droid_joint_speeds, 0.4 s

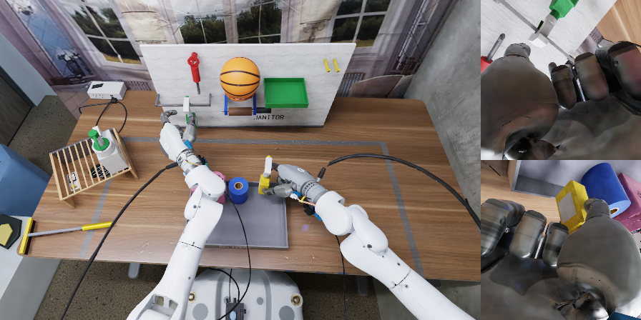R joints -48 -50 -33 -119 -12 -26 16, 529 -67 92, 4 53 -84, -99 16 5, 36, tips -58 -137 235, -57 -186 238, -27 -138 139, -6 -140 136, 14 -147 129. L joints 42 -7 16 -83 24 28 48, 716 203 207, 94 -14 -32, 14 99 -1, 37, tips -62 132 238, -61 179 239, -27 136 142, -7 138 139, 12 145 130. Camera 152 3 853, 52 1 -85, 2 -100 -1

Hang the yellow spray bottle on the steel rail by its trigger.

[0.03, 0.25, 0.16, 0.01, 0.07, -0.68, -0.13, 1.00, 0.000, 0.000, 0.000, 0.000, 0.000, 0.000, 0.000, 0.000, 0.000, 0.000, 0.000, 0.000, 0.000, 0.000, 0.000, 0.00, 0.00, 0.00, 0.00, 0.00, 0.00, 0.00, 0.58, 0.000, 0.000, 0.000, 0.000, 0.000, 0.000, 0.000, 0.000, 0.000, 0.000, 0.000, 0.000, 0.000, 0.000, 0.000]
